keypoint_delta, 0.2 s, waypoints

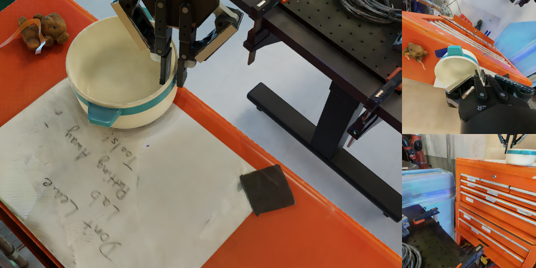R -32 495 339, -8 94 -33, 97 0 -25, 15. Camera 874, 0 88 47, 100 0 0

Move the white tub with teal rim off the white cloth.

R500500500514499496486499503
